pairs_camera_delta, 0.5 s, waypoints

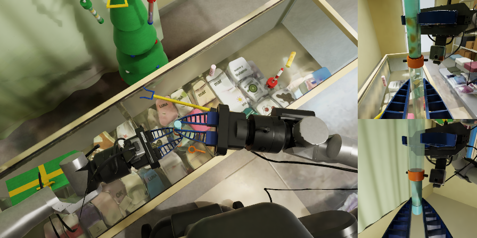R 3 17 602, -100 -8 3, -9 96 -25, 17. L -5 44 705, 91 -40 11, 42 88 -23, 22. Camera 910, 0 -25 -97

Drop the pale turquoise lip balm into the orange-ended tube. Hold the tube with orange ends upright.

R: position x=+0 y=+1 z=+7 rotation rx=+0.6 ry=+0.1 rz=+0.0 grip=-17 | L: position x=+0 y=+0 z=+0 rotation rx=+0.0 ry=+0.0 rz=-0.1 grip=-22
